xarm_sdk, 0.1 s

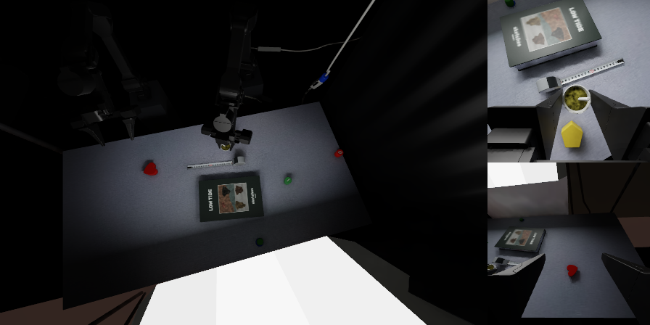R 350 -253 273, 77 1 -64, -1 -100 -2, 86. L 382 75 90, 45 -23 -86, -46 -89 0, 36. Camera 695 75 914, -27 6 -96, 23 97 0
right.set_servo_cartesian([350.5, -252.7, 272.7, -178.1, -50.4, -2.0])
right.set_gripper_position(850)
left.set_servo_cartesian([382.3, 75.3, 90.5, -179.7, -30.6, -27.2])
left.set_gripper_position(357)

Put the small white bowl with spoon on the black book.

left.set_servo_cartesian([386.1, 75.7, 91.6, -179.7, -30.7, -27.1])
left.set_gripper_position(269)
